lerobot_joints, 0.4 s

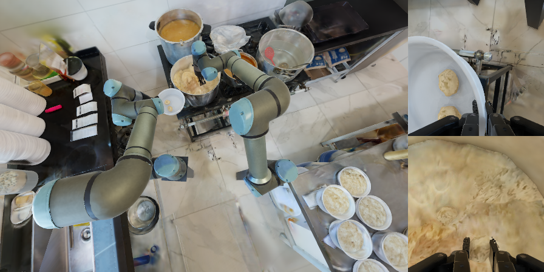R joints 118 -51 73 -117 -92 -86, 602 161 86, 8 1 -100, -91 -42 -7, 26. L joints 102 -104 133 -127 -114 -16, 358 405 158, 20 -36 -91, -40 82 -41, 9. Camera -70 92 971, 29 3 -96, 4 -100 -2
{"right_j1.pos": 118.0, "right_j2.pos": -50.8, "right_j3.pos": 73.1, "right_j4.pos": -117.2, "right_j5.pos": -91.8, "right_j6.pos": -85.8, "right_grip.pos": 30, "left_j1.pos": 102.0, "left_j2.pos": -103.6, "left_j3.pos": 132.8, "left_j4.pos": -127.0, "left_j5.pos": -114.0, "left_j6.pos": -15.7, "left_grip.pos": 10}

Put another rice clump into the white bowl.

{"right_j1.pos": 129.7, "right_j2.pos": -59.0, "right_j3.pos": 65.1, "right_j4.pos": -98.5, "right_j5.pos": -90.7, "right_j6.pos": -74.4, "right_grip.pos": 30, "left_j1.pos": 102.0, "left_j2.pos": -103.6, "left_j3.pos": 132.8, "left_j4.pos": -127.0, "left_j5.pos": -114.0, "left_j6.pos": -15.7, "left_grip.pos": 9}
